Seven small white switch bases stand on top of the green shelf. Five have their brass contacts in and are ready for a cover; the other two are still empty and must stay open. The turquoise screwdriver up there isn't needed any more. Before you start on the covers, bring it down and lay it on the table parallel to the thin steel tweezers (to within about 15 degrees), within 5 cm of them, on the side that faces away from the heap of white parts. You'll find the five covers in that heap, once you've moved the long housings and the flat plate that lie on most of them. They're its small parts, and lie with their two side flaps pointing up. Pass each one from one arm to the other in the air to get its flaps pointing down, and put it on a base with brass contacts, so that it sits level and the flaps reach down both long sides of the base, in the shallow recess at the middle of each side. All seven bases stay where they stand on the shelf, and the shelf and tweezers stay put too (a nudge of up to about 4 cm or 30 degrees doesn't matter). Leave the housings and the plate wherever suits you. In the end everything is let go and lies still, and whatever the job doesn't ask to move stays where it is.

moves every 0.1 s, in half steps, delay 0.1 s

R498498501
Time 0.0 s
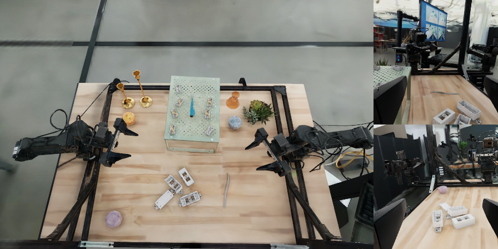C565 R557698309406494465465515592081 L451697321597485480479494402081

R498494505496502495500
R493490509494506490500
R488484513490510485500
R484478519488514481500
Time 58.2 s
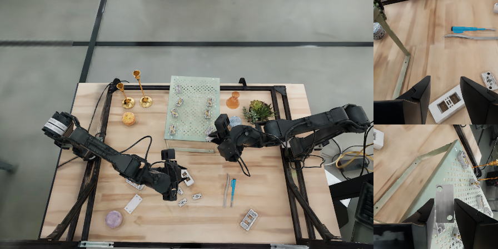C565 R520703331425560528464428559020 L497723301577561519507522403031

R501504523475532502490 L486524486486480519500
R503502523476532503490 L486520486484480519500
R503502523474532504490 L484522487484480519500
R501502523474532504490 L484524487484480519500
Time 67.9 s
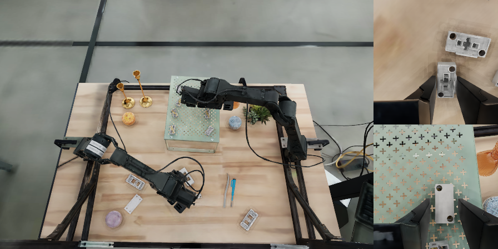C565 R522713379508587549599499486028 L479752284499600503573502431020

R501488513 L502460499502498495490
R502478527 L502454499503498490490
R506468541 L501442497503496486490
R505464545 L504432500504496483490
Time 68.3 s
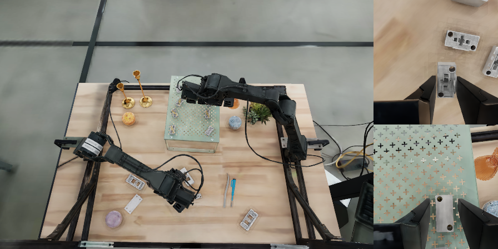C565 R523710383508587549599499485028 L480745284503600504573501432020

R500464511500502506500 L512444514505496481490
R494470474499502509500 L520460533507494480490
R491484461498504516520 L520476533507494480490
R492494469498504520520 L515480522505494481490
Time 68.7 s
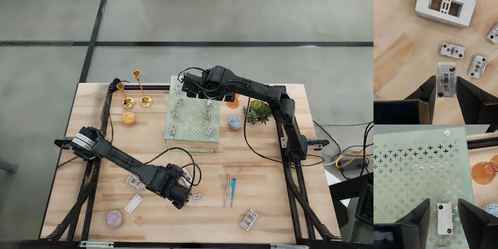C565 R523704383505587548599503485032 L482735288515598509575494435020

R494502474496504521513 L512484514505494481490
R493500473496504521500 L511482517505494481490
R494498470496504521500 L511482517505496481490
R495500472496506521500 L511482517505496481490
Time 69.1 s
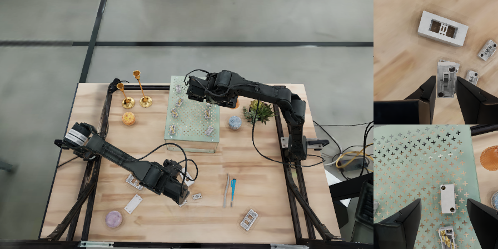C565 R522703378493588546597517481047 L485732292528595513576487437020

R493500473496504521500 L511482517507494480490
R493500473494504522500 L513482516507494480490
R493498473493504520500 L510482515506494483490
R492500471493502520500 L511482517505494481490
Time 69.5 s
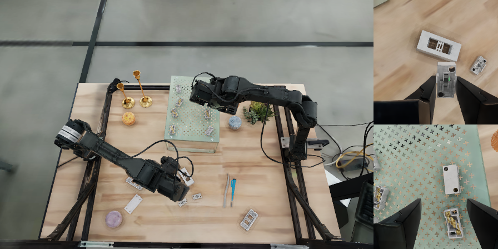C565 R520703372482588543593530478047 L487729295539590519576479438020

R495500472493502520500 L511482517505494481490
R493502473493502520500 L513482516505496481490
R492500471493504520500 L511482517505494481490
R492498471491502521500 L512482519505494481490
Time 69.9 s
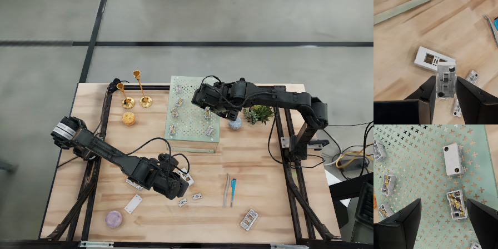C565 R519703366470587540587542474047 L490726299550583523575472440020

R492498471491502521500 L511482517507494480490
R495500472490502519500 L512482514507496480490
R492500471490500519500 L511480517505496481490
R492500471490500519500 L512482519505494481490
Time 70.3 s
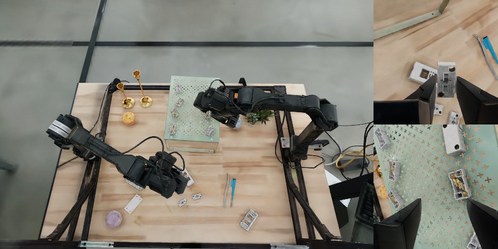C565 R518703360459584535580552470047 L492723302560575529573465441020

R494500470490502519500 L511482517505494481490
R495498472490502519500 L511482517505494481490
R495498472490500519500 L511480517505494481490
R493498473490500517500 L511482517508494482490
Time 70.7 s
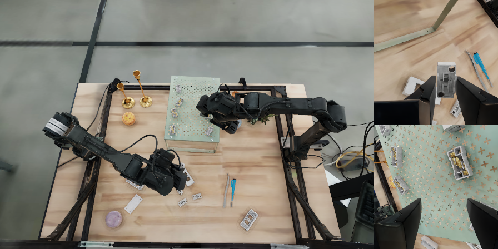C565 R517703355448580530573559466047 L494719306568566534570457443020

R492498471488500518500 L512482519508494482490
R492500471488498518500 L512480519505496481490
R492500471488498518500 L511480517505496481490
R493498473488498518500 L509480518505494481490
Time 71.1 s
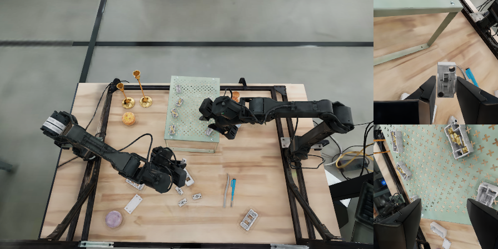C565 R515703349439575523565565461047 L497716309574555539566451443020

R494500470487498516500 L509480518505494481490
R494498470488498518500 L511482517507494480490
R495498472488498518500 L511482517507494480490
R493498473487498516500 L509480518505494481490
